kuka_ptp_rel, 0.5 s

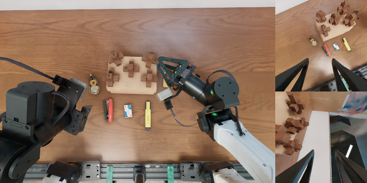R joints 13 82 29 53 -39 -96, 348 -64 252, 62 78 1, -9 6 99, 52. L joints -18 57 61 -63 3 8, 225 177 239, 49 -18 -85, -41 -91 -4, 59. Camera 145 4 705, 25 1 -97, 0 -100 -1

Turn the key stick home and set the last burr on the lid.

R: GRIP(52.3)
L: PTP_REL {A1 0.04, A2 -3.87, A3 -3.55, A4 0.87, A5 -0.89, A6 -3.83}
L: GRIP(60.4)
